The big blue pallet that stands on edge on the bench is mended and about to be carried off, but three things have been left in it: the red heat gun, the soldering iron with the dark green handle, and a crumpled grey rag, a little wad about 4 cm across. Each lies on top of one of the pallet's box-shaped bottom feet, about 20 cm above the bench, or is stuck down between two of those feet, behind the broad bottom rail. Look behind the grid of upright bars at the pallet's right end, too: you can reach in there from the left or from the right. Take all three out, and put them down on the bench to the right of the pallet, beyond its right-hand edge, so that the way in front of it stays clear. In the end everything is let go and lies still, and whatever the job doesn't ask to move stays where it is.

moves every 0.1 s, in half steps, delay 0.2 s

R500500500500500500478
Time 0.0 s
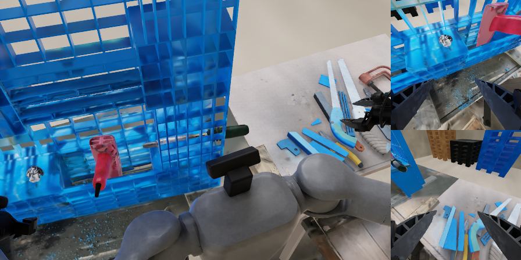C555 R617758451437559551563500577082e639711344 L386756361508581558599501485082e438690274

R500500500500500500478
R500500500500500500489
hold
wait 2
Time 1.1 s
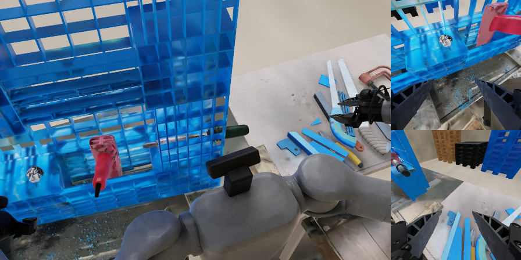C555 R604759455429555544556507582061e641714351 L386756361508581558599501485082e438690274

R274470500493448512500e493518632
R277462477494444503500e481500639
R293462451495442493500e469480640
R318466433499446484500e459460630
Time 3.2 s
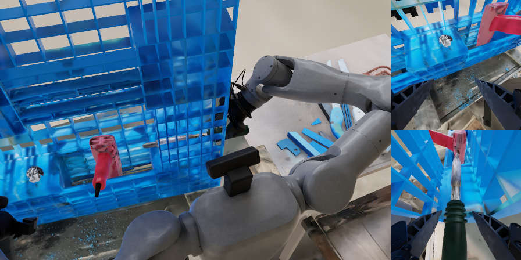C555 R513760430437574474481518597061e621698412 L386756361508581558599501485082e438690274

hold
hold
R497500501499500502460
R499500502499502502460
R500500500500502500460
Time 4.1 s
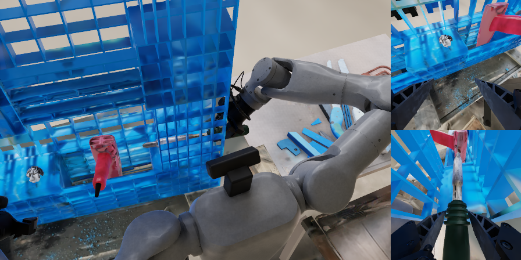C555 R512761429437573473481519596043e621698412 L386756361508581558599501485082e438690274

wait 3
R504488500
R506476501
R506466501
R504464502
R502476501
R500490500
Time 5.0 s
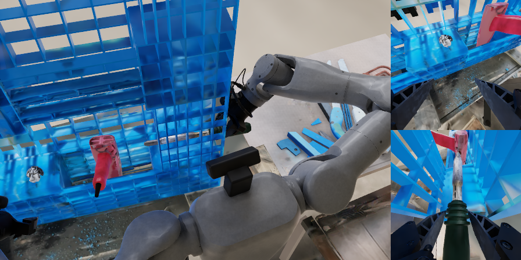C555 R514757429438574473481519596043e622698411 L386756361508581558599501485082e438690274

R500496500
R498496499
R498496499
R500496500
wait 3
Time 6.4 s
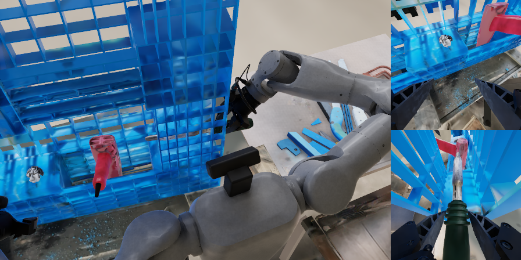C555 R515753431434571475478513597043e625700408 L386756361508581558599501485082e438690274

R593474551533500522490e554576420
R613490546535504514490e548584410
R628510541533506506490e537584404
R631520531531508501490e523584406
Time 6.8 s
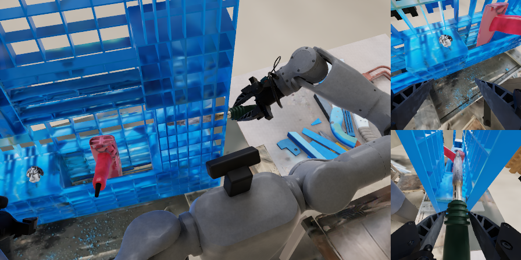C555 R532747441425565489474487596043e635713395 L386756361508581558599501485082e438690274

R628530523527512496490e512578409
R614536511520512492490e504566420
R588534504511510492490e497548442
R554522501506506494490e496528464
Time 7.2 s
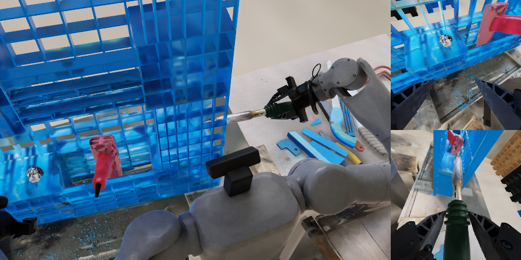C555 R558752446427568506477467591043e639728377 L386756361508581558599501485082e438690274

R521508500e499512486
hold
hold
hold
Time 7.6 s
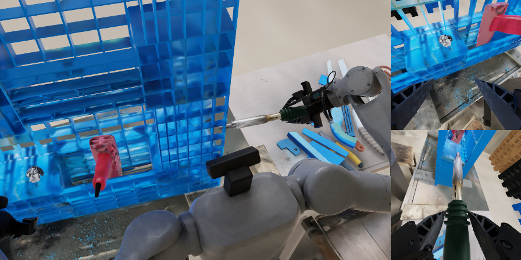C555 R568756446430570511478464591043e639734370 L386756361508581558599501485082e438690274

hold
R501502507499504502490e499506497
R507512524497516505490e495516497
R518526548494530511490e489532494
R523540564490540515490e484546496
R525554577486548518490e475558500
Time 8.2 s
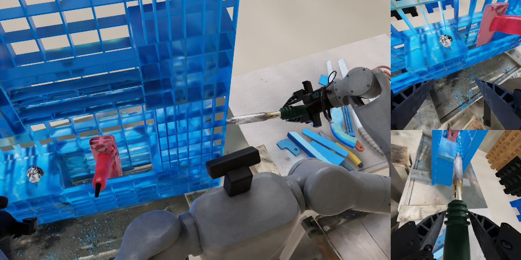C555 R569758450429569516487465593043e638737370 L386756361508581558599501485082e438690274

R521572584485550519490e467570507
R511588587481550519490e458576516
R494602585477550517490e447578527
R474610579477544513490e441576534
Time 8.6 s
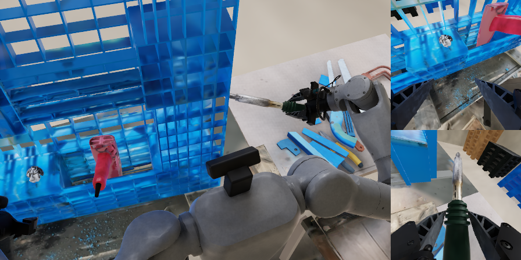C555 R574772466431564534523475594043e633748371 L386756361508581558599501485082e438690274

R450612569477536508490e435568542
R431604558479528505490e431560549
R418590547481520501490e432548552
R416574539484514496490e434536551
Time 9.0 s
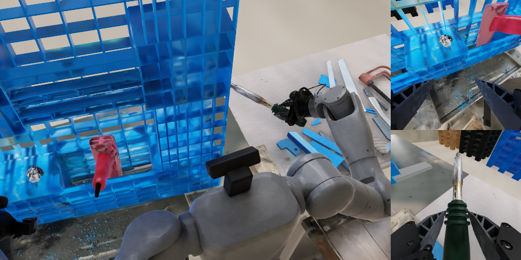C555 R570796481440567544553493584043e621762378 L386756361508581558599501485082e438690274

R421554533489510494490e443526547
R434534522493504496490e456516536
R459518512497502496490e473508522
R483504507e488504510
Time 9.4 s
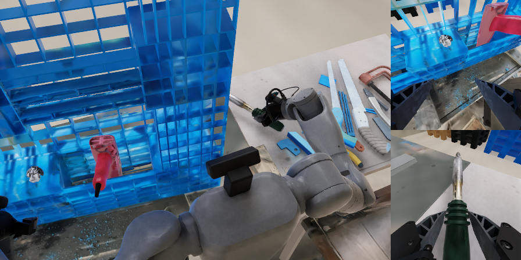C555 R555811489447574542562500578043e610770386 L386756361508581558599501485082e438690274

R495500502
hold
hold
hold
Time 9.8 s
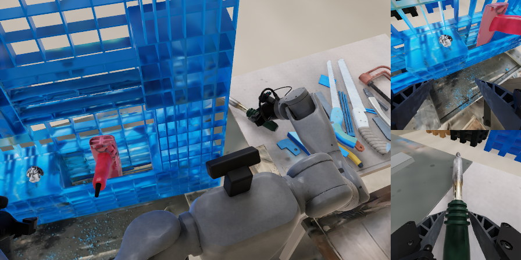C555 R552813490449575542563500578043e607771388 L386756361508581558599501485082e438690274

hold
R498502499
R498506499
R498508499
R500510500
R500510500
R500510500
R500510500
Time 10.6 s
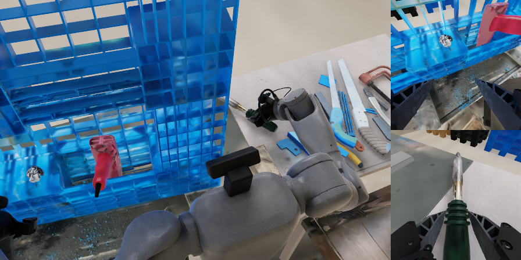C555 R551814490449575542563499578043e606771388 L386756361508581558599501485082e438690274

R500510500
R500510500
R501512498
R500500500
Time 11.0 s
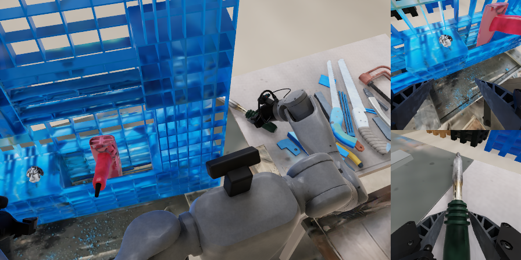C555 R551815490448575542563499578043e606771388 L386756361508581558599501485082e438690274

R500500500500500500490
hold
hold
hold
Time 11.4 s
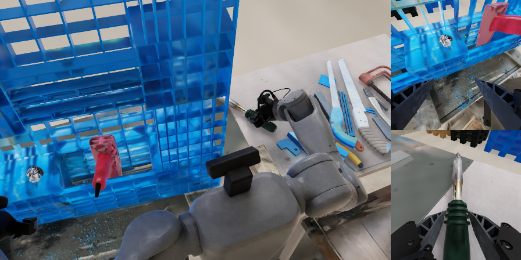C555 R551815490448574542563499578043e606771388 L386756361508581558599501485082e438690274

hold
R500500500500500500540
R500500500500500500540
R500500500500500500533
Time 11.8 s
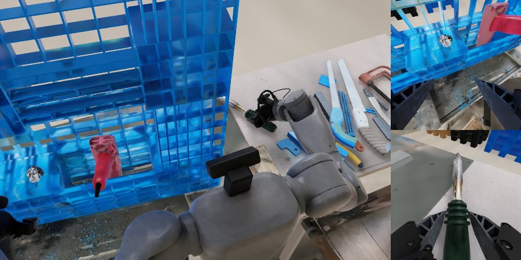C555 R551815490448574542562499578046e606771388 L386756361508581558599501485082e438690274

R501500498500500500513
R504482497
R505464496
R508444498507496508500
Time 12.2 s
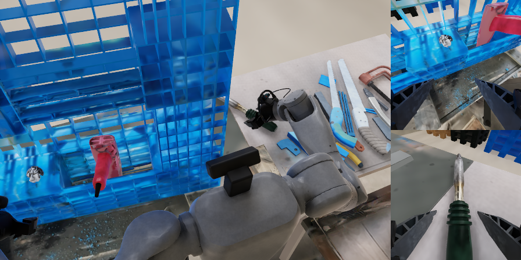C555 R551814490448574542562499578082e606771388 L386756361508581558599501485082e438690274

R508434498514494516500
R512440495516494517500
R510444494516492517500
R510458494512494515500
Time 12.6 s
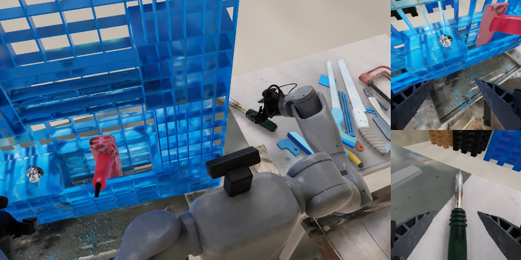C555 R551802490441566546560499580082e609770386 L386756361508581558599501485082e438690274

R507468495510496512500
R502486496503498506500
hold
hold
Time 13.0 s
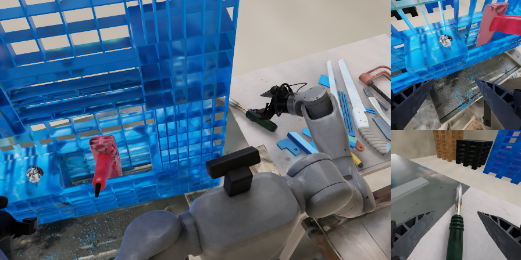C555 R553794489433556548557497582082e610771383 L386756361508581558599501485082e438690274

hold
L502500501e500498500
L509500505501498494500e498494504
L518498509499496488500e499488506
L523498512499492484500e497482510
L532498517501490478500e497478514
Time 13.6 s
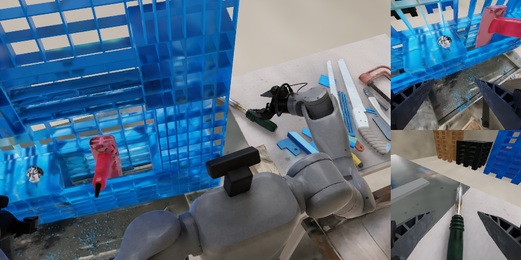C555 R553794489432556548557498582082e610771383 L388756362510581558599498486082e438689275

L538500518498490474500e495474518
L543498521497488471500e495470522
L548498525497486467500e493468526
L549498526495484463500e491466529
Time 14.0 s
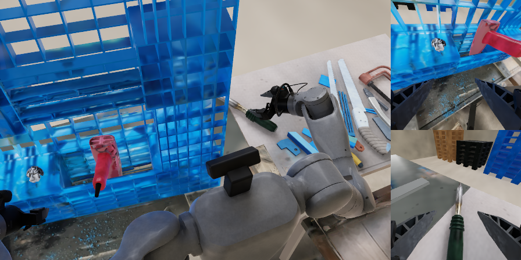C555 R553794489432556548557498582082e610771383 L395755366520578560598480494082e437685278

L551498527494484460500e489466533
L553498528493482458500e489466537
L554500531491482457500e487468541
L551500532489482456500e486470543
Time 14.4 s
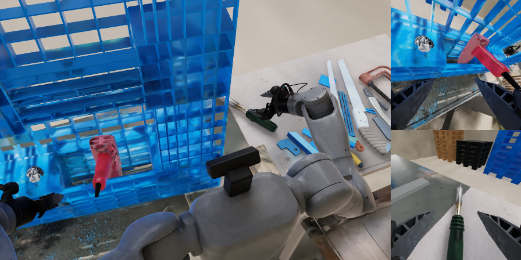C555 R553794489432556548557498582082e610771383 L406753373534571562588453506082e436678284

L549500531488480455500e487472545
L547500531488480455500e487476545
L545500531487482457500e486480547
L540502530488482458500e486482547
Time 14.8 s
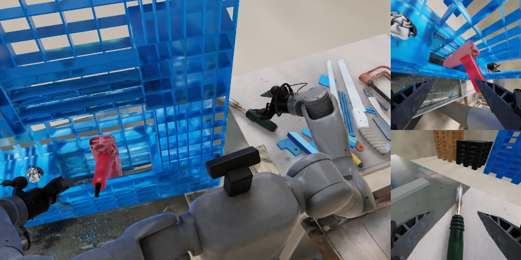C555 R553794489432556548557498582082e610771383 L416752380547561564565427522082e433673293

L534502529488482459500e486486547
L532504526487484461500e486490543
L525504525488484467500e488492539
L520506522491486470500e490494536
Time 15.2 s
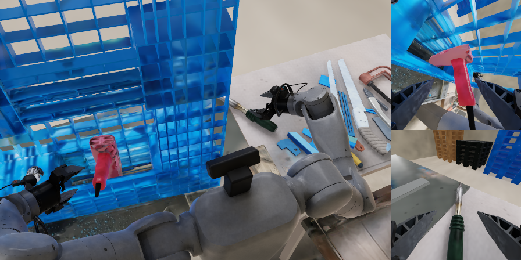C555 R553794489432556548557498582082e610771383 L424751387555549568535413535082e430670302

L517504518492488473500e490496531
L515504515493490478500e491498525
L511504510494494486500e495498518
L506504506496498491500e496500512
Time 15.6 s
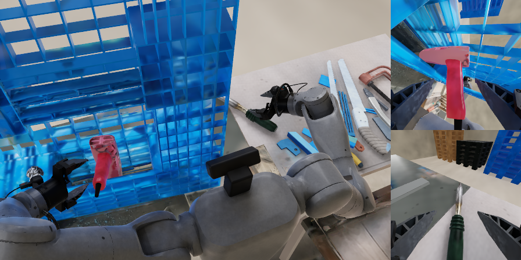C555 R553794489432556548557498582082e610771383 L427751392557541571511410543082e428669308

Le499500506
hold
hold
hold
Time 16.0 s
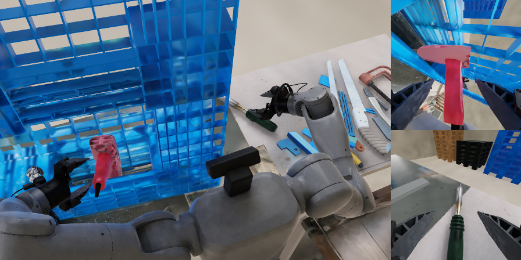C555 R553794489432556548557498582082e610771383 L429751393558540571506411545082e427669311

hold
L512506515500502500500e495500513
L539526546498508499500e483508541
L564542563496512498500e473518560
L559538551497510496500e476520550
L532520521499506497500e488512523
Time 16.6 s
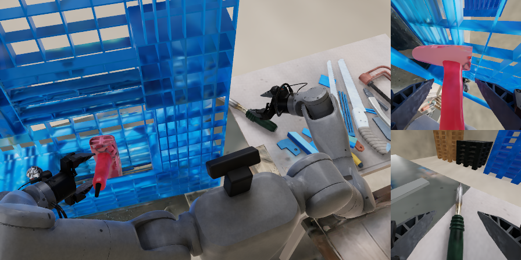C555 R553794489432556548557498582082e610771383 L433754400560540570507411545082e425669315

L510506503
hold
hold
hold
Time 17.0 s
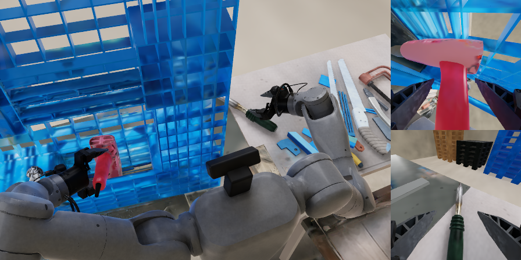C555 R553794489432556548557498582082e610771383 L439758404563539567507411545082e423672321

L500500500500500500460
L500500500500500500460
L500500500500500500460
L500498500500500500460
L500500500500500500460
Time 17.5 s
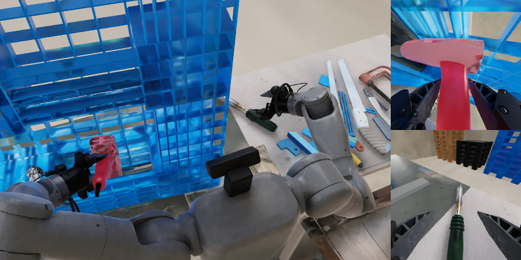C555 R553794489432556548557498582082e610771383 L439758404563540567508411545051e423672321

L499500502500500500460
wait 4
L503476495506496501490
L505454487515490501490
L507432486521488502490
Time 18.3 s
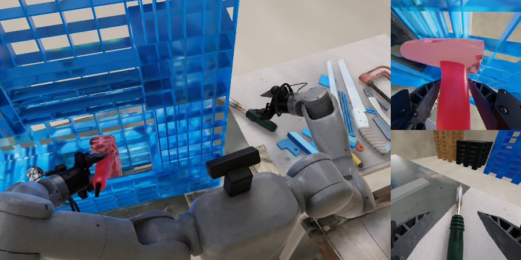C555 R553794489432556548557498582082e610771383 L439757404562539567507411545051e424671320

L509428482520486504490e548456464
L505418487525484504460e554456465
L502416488525486504460
L503418486524486501460
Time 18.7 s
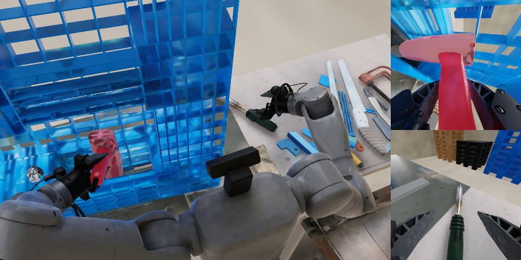C555 R553794489432556548557498582082e610771383 L441746400556532577506406535045e431664313

L503418486526486502460
L504420484526486502460
L508424481522486501460
L509424480522486501460
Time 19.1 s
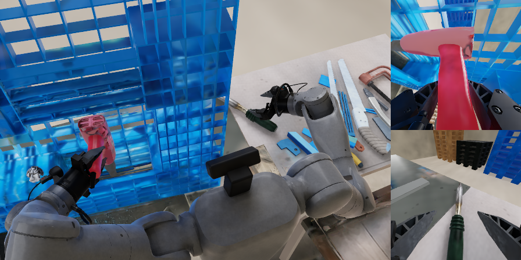C555 R553794489432556548557498582082e610771383 L442730396548519586504402519042e442658305

L506424480524486501490
L505432482521488502490
L504438484520488501490
L502464492512492499490
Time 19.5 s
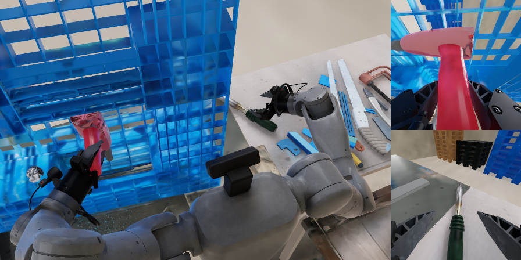C555 R553794489432556548557498582082e610771383 L444716392540506592504400504042e453655297

L499486497e510504485
L498496499e501506489
L498492499
L498494499
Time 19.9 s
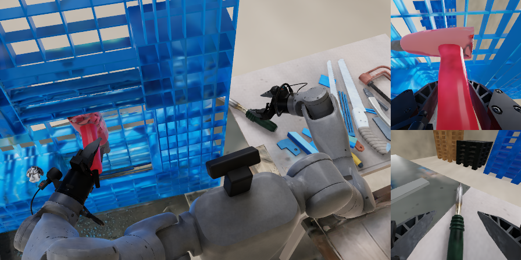C555 R553794489432556548557498582082e610771383 L445711391536500593504400499042e459654294

L498494499
L500496500
hold
hold
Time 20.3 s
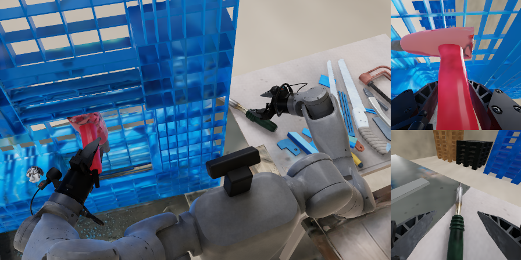C555 R553794489432556548557498582082e610771383 L444710391536500593503400498042e459655293

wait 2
L499498493503500504490e501506489
L500496475508502506490e504524459
L503498456513504509490e506548429
L506502446518504509490e509568414
L511508449518504509490e508576416
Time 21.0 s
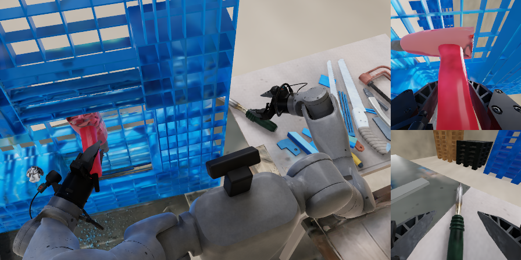C555 R553794489432556548557498582082e610771383 L445710387537498593507400495042e459658288

L512512461514504507490e506572433
L509508478512504504490e502550458
L504504493e498524483
L501500498
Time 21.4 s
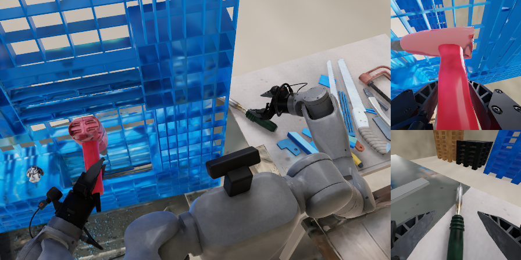C555 R553794489432556548557498582082e610771383 L447712378541491591513402484042e461671273

hold
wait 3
L492500494499494502490e514496499
L467498476499480506490e546494490
L441492453500464509490e584496483
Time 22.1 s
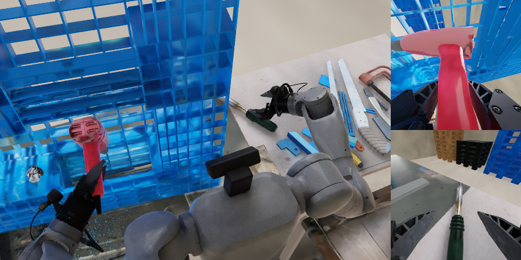C555 R553794489432556548557498582082e610771383 L447713377541489591514402482042e462674271

L423486428502450513490e614502481
L419480405506442514490e634510487
L427476394509440514490e640520497
L443478393511444510490e628526507
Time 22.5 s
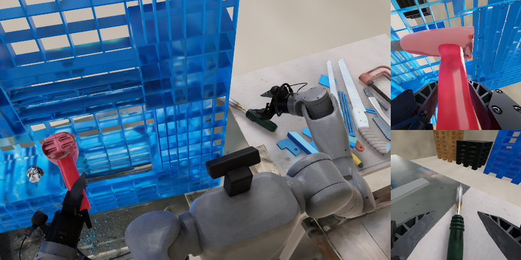C555 R553794489432556548557498582082e610771383 L435711366515491598524404487042e479674269

L462482410511454508490e604526512
L481490442506470506490e566518512
L494496477503488504490e528506506
L500500496
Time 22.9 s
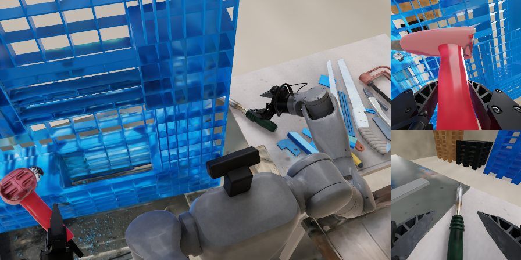C555 R553794489432556548557498582082e610771383 L425707346481484597535407491042e501678269

hold
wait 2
L503508504499502497490e497498501
L513528509497506494490e488502493
L528556515495514488490e475506487
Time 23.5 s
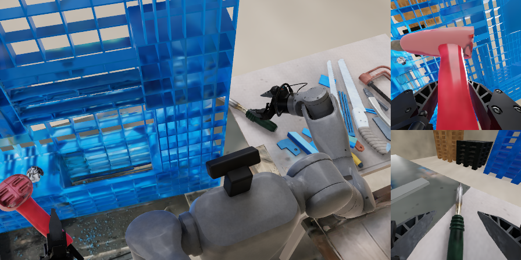C555 R553794489432556548557498582082e610771383 L425707345478483596536407492042e503679269

L544580523496522482490e459512478
L564594529495528479490e448518475
L585600531494534477490e443522475
L606596531495538475490e438524476
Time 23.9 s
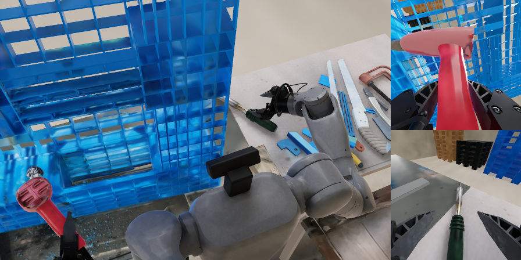C555 R553794489432556548557498582082e610771383 L432720348489489599526404492042e497681267

L626590528496544473490e434526479
L638576521498546474490e432528482
L642558510499546477490e435528486
L636542500501544478490e439526491
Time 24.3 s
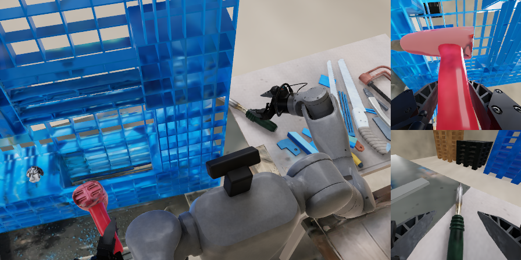C555 R553794489432556548557498582082e610771383 L456741353517494598507401493042e485686262

L625528491503542481490e442526494
L607514486504536484490e452522497
L579506488502526488490e466514500
L548500491502516492490e479508500
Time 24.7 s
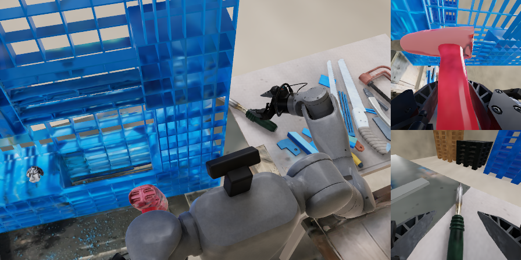C555 R553794489432556548557498582082e610771383 L483750352546491588492401494042e473691260

L520496497502506496490e491502500
L506496501
L504496502
L504496502
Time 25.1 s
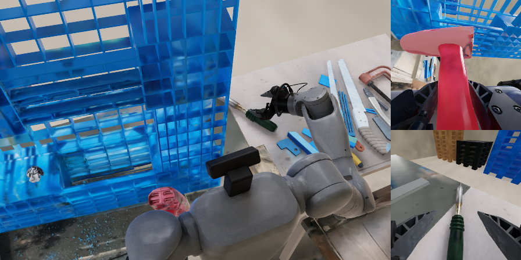C555 R553794489432556548557498582082e610771383 L491751351554488583487401494042e469693260

L504496502
L504496502
hold
hold
hold
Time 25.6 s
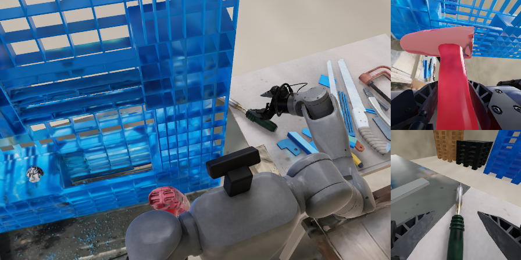C555 R553794489432556548557498582082e610771382 L491751351554487583487401493042e469693260

hold
R491504482499494502500e505500491
R472514433496478507500e519494474
R450526367493456514500e537486452
R444534307485440519500e551474434
R451528264481434524500e557462426
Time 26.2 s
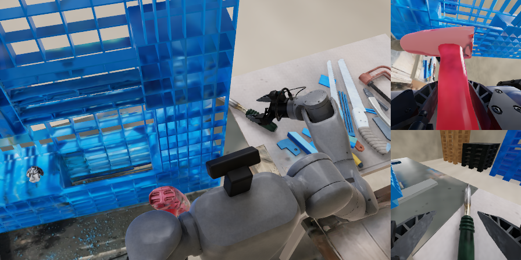C555 R548794479424552539546502589082e613770379 L492751351554487583487401494042e469693260

R468510243479432527500e560452425
R488492245475436530500e555444434
R504478278476446528500e548444448
R514474329481458524500e536452462
